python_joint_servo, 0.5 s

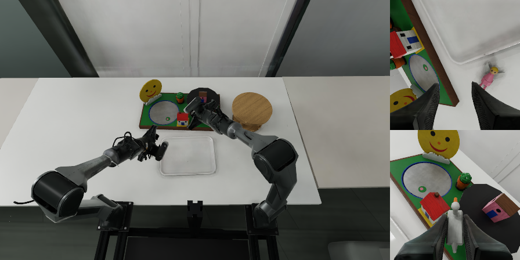R joints 35 103 -65 -18 4 0, 418 -21 155, 68 42 -60, 67 -69 28, 22. L joints -29 78 -34 19 15 69, 292 160 102, 56 -18 -81, -70 42 -58, 45. Camera -137 -21 907, 52 0 -86, 0 -100 0
right.servo_j([0.610, 1.803, -1.130, -0.317, 0.063, -0.002])
right.gripper.move(0.022)
left.servo_j([-0.503, 1.368, -0.591, 0.339, 0.262, 1.200])
left.gripper.move(0.045)

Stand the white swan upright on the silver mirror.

right.servo_j([0.666, 1.996, -1.421, -0.051, 0.172, -0.151])
right.gripper.move(0.009)
left.servo_j([-0.539, 1.430, -0.659, 0.387, 0.405, 1.241])
left.gripper.move(0.044)
